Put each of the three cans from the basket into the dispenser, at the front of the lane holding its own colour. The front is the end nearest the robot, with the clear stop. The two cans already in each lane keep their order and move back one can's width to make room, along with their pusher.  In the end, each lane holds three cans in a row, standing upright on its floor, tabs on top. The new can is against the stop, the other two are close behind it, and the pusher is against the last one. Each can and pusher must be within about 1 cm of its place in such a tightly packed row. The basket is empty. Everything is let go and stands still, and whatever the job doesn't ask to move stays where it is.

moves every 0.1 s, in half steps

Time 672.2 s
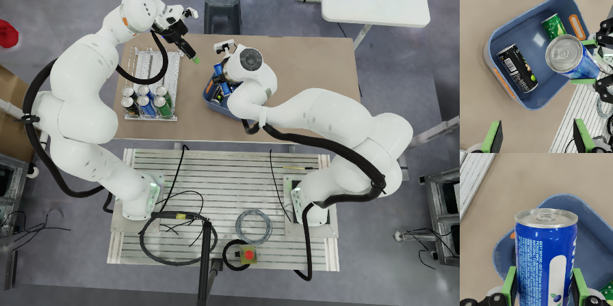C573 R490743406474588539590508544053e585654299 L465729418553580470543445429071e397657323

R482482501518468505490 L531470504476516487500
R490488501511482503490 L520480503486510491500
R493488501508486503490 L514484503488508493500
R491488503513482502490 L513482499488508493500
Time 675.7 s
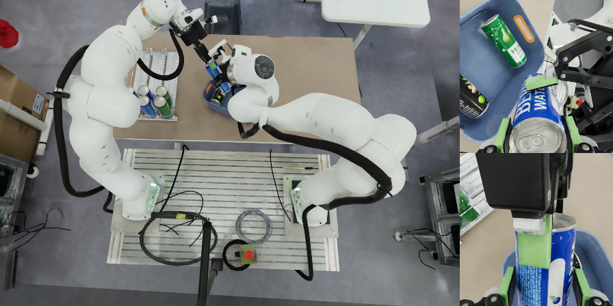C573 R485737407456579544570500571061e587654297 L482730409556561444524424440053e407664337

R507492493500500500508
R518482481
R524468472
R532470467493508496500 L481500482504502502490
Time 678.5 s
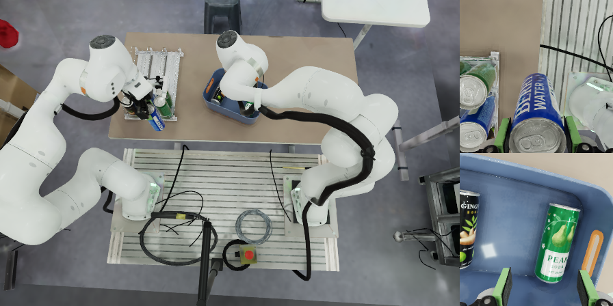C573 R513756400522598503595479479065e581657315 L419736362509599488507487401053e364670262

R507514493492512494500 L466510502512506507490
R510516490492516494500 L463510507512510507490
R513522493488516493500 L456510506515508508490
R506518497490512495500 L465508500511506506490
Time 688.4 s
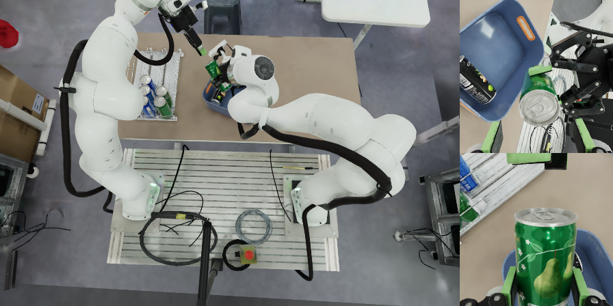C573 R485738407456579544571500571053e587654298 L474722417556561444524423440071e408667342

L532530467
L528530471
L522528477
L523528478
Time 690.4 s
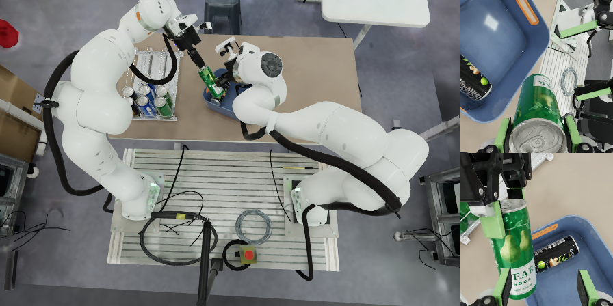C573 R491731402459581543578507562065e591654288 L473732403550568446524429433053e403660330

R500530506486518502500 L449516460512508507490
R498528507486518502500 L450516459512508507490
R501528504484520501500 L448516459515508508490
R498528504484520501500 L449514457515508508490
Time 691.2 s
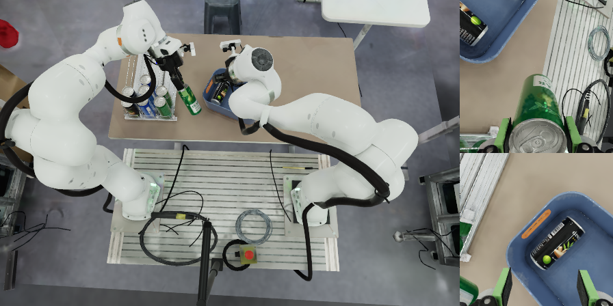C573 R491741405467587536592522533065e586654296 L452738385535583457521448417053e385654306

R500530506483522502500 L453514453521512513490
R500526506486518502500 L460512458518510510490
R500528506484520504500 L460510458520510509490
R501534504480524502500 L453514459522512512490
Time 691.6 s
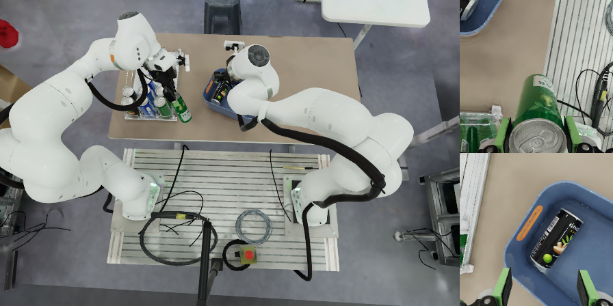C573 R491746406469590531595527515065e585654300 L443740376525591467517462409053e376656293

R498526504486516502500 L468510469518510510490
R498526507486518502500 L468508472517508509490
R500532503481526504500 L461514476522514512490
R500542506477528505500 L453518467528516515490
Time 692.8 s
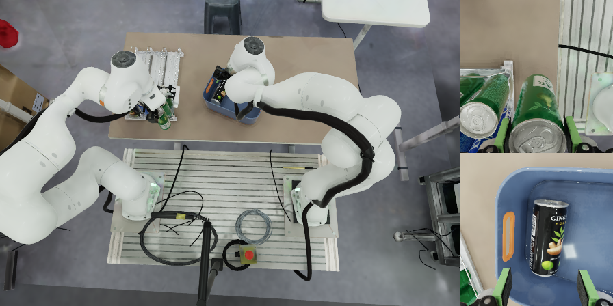C573 R492759409472595515589532468065e582657314 L425747366503600498500498400053e362669265

R500516500493508501500 L486504505507504504490
R500514500493508501500 L486504505507504504490
R500512500493506501500 L486504505507504504490
R499512499494504500500 L489504505506504503490
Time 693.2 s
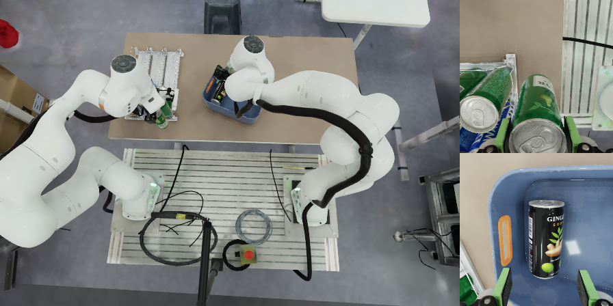C573 R492761410472595513587531462065e581657316 L423748367500600502498502400053e361671263

R500508500 L494500503
R500506497
R500504497 L500496503
R500506497 L500498503
R500506497 L500498503
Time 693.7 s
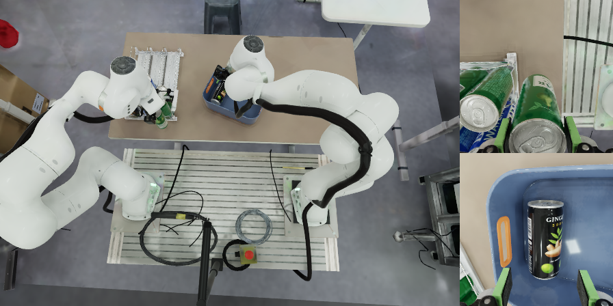C573 R492761410472595513587531462065e581657317 L422748367500600503497503400053e361671262

R500504497 L500498503
hold
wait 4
R493524504 L500500514506500500490
R488548508 L502502528513500499490
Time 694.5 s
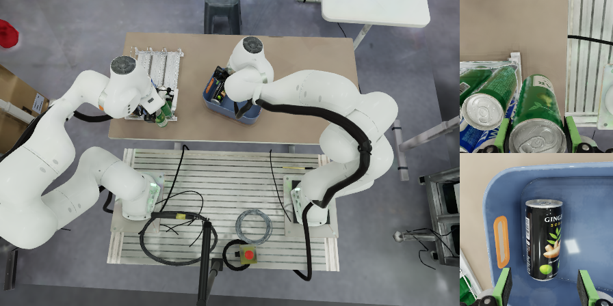C573 R491764409473595512587530462065e581658318 L422748369500600506497506400053e361671262

R481564512 L503504535513500499490
R483560514 L502504531510500499490
R481550509 L503500541511500500490
R481550509 L501498542513500499490
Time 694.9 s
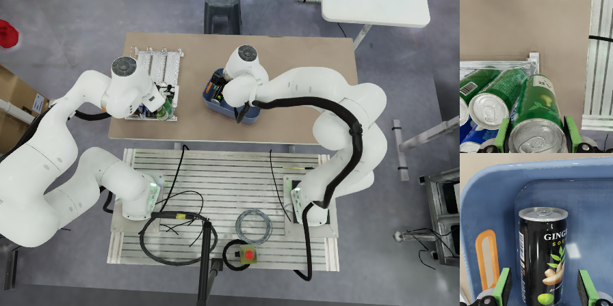C573 R488777411472595512587530462065e578662327 L423749375500599513497513401053e363670263

R484544509 L501498542511500500490
R487536509 L500498541513500499490
R491520505500500500460 L501510527507500499490
R494510503500500500460 L501520513
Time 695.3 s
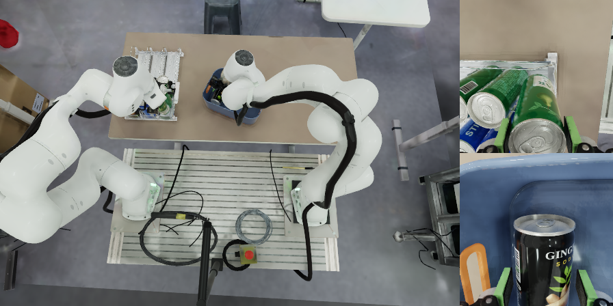C573 R486783412473595512587530462058e576664332 L423750381500598518497518402053e365668265

R497502503501500501460 L500528503
R497502503501500501460 L500528503
R499502501500500500460 L501526504500498500490
R500500500500500500460 L500526506497498500490
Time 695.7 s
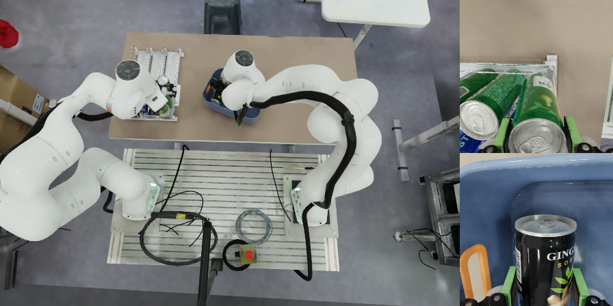C573 R486783412472595513587530462053e576664332 L423755381500598518497518402053e367666267

R507474496500500500460 L500530508492500500490
R514450495 L500530508486500500490
R516426493 L503518506490500498514
R510424493 L506506500497500500507
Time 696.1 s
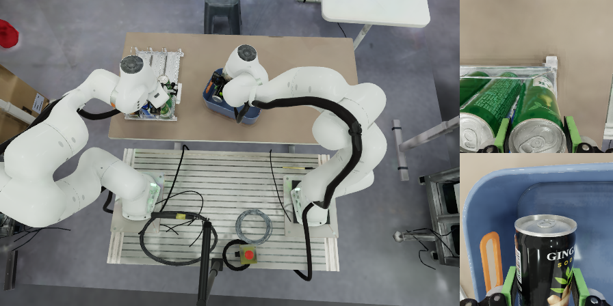C573 R488773412473595513587530462053e578661326 L423759383499599512497512401056e369663273

R503442494 L503502494501500499507
R500440497 L500502497
R499434499500498500490 L500502497
R500432500
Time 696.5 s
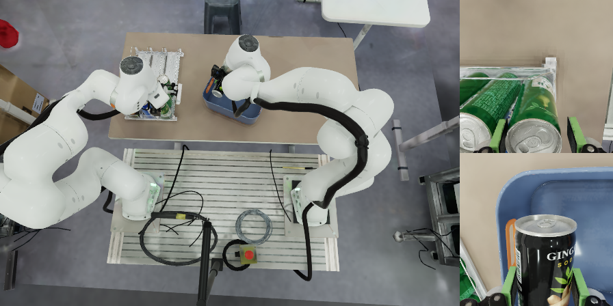C573 R488760411473595513588530462052e580658319 L423759383500599512497512401060e369663272

R502444496507488499490 L500480500
R501456499514478498490 L501458501
R502470496517474498490 L501432501499500499511
R503482497519474496490 L501428499497500500511
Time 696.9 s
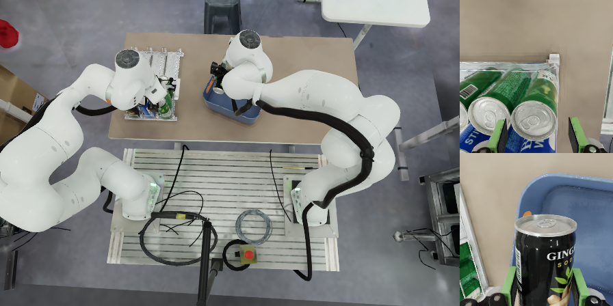C573 R489752411472594518593531480052e582657314 L423750384500599513498513401066e368664271

R503496500511486498490 L502458496497500500509
R503494500511486498490 L522470509487496495500
R504488502516478496490 L543472523478490488500
R504490499511486498490 L535472522482492492500
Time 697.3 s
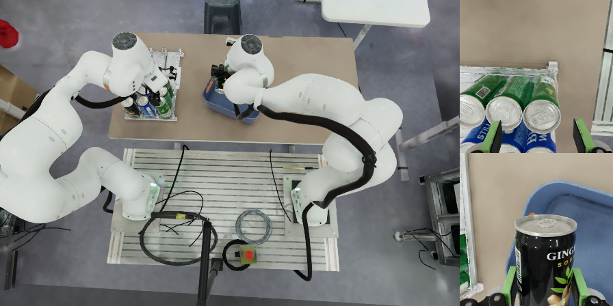C573 R489751411472593524595530495052e582656311 L428742387504600504502504400071e371661278

R504492496511486498490 L535490522482492492500
R503490500516478496490 L546504520476488487500
R504488499520474498490 L560500540468486483500
R504490496519474496490 L564498544467486485500
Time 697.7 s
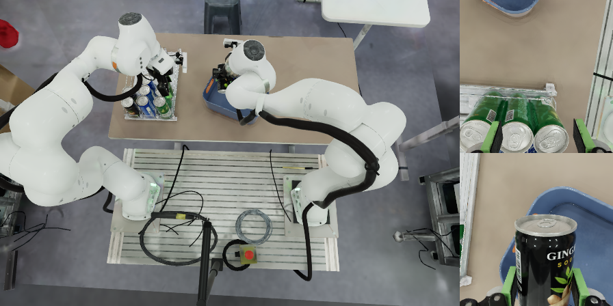C573 R490750411470591530595526514052e583655307 L437742393513598488512486402071e379656293

R503488497519474496490 L560494537468486483500
R503486497519474496490 L554494534471486484500
R502484496517474498490 L557496537469486485500
R500484494517474498490 L562496537469486485500
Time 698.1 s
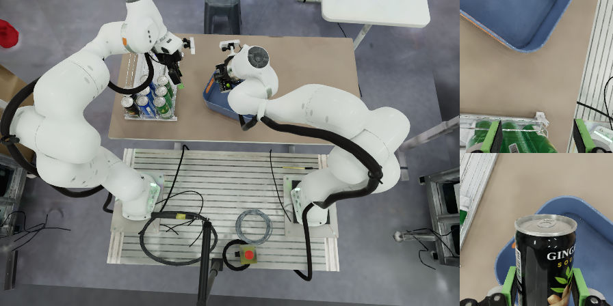C573 R490748410468588535592521533052e584655304 L447742400525593472519467408071e389654309

R497482497517476498490 L558482539469486485500
R496482496519476496490 L555466536471486484500
R496488496511484498490 L535470522482492490500
R496486496510486499490 L530470521483494491500
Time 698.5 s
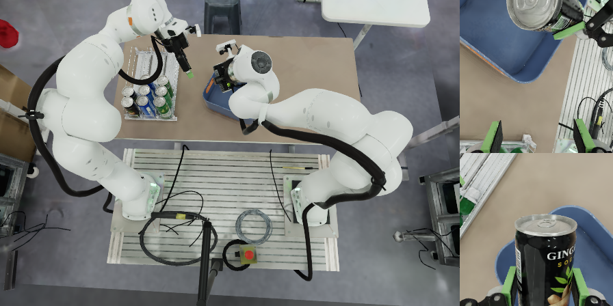C573 R489745409464585539585513551052e585654301 L458737407538582458523447418071e399658325

R493484496513482499490 L540460520479490489500
R492484494511484500490 L539460527479492489500
R492486494510486499490 L535466525482492490500
R490482498511486498490 L533466518483492491500
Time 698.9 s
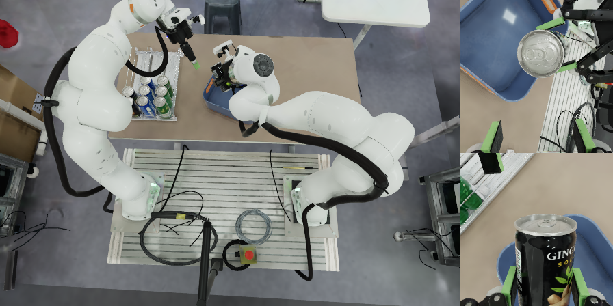C573 R488742408460582542579507561052e586654299 L466730412547573450525435428071e404661333

R489482497510488499490 L529466519483492491500
R493486496507490499490 L525474518486496494500
R499492499504494499490 L514486509493498496500
R497492500503496500490 L510486505494498497500
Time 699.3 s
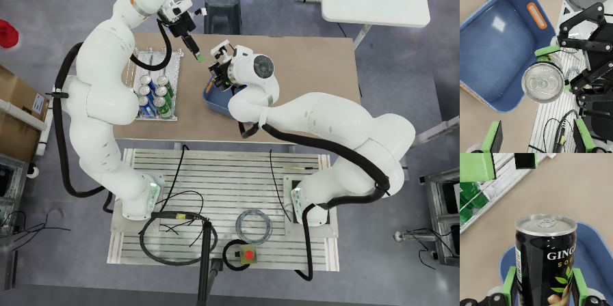C573 R486740407459581543575503566052e586654298 L470726415551568447524429434071e406664339

R494492497506494500490 L514484503493496496500
R494490497506494500490 L514486506493498496500
R497492497 L512490507494498497500
R497492500503496500490 L513488505494498497500
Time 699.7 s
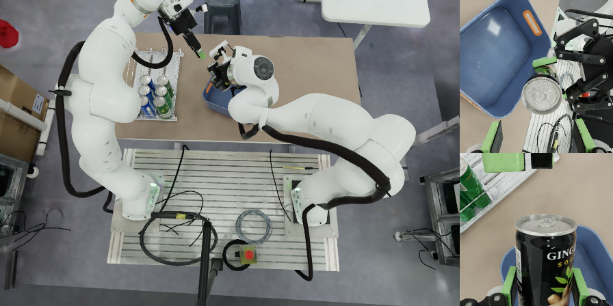C573 R485739407458579544573501569052e586654298 L472724416554565446525426437071e407665341

R496490498 L513486505493498496500
R494490500503496500490 L511488506492498497500
R497492500 L507492504
R499496501 L504496499
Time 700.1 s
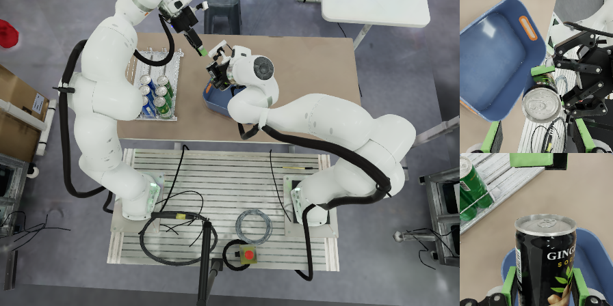C573 R485738407457579544571500570052e586654298 L474722418555562444524424440071e407667343

L503496497
L503498497
L503498497
L503498497
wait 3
L512510486
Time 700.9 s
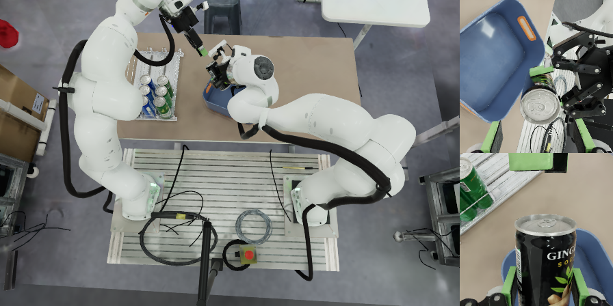C573 R485738407457579544571500570052e586654298 L474722417555561444524424440071e407666342

L525522474
L532530467
L529530470
L521528475
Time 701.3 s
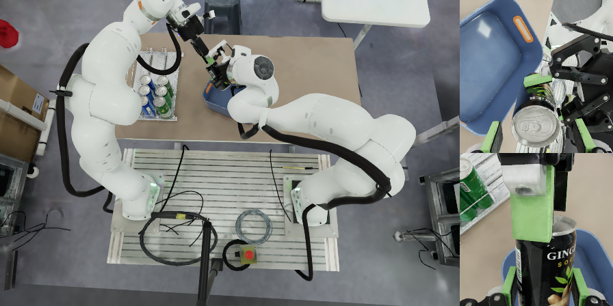C573 R485738407457579544571500570052e586654298 L480727411556561443524423441071e408665339

L519528477
L513520485503500500460
L506510492503500500460
L499504499501500501460
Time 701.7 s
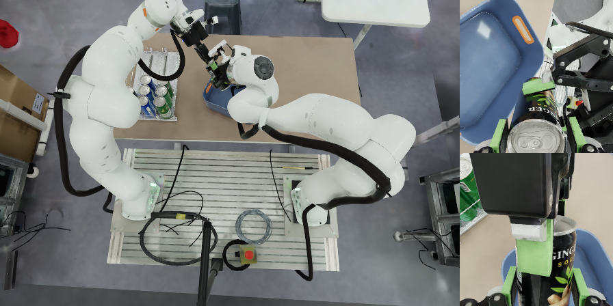C573 R485738407457579544571500570052e586654298 L483730409556561444524424440056e408664337

L499506499500500500460
L502504496500500500460
L503504494500500500460
R500498500500500500514 L503504497500500500460
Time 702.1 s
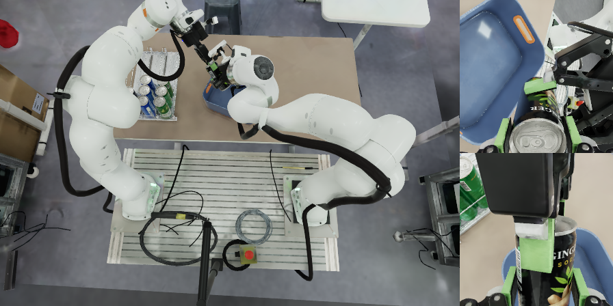C573 R485738407457579544571500571052e586654297 L483731409556561444524424440053e408664337

R501496499501500501513 L503504497
R503492497501500501513 L503504497
R507492493500498500509
R516484482
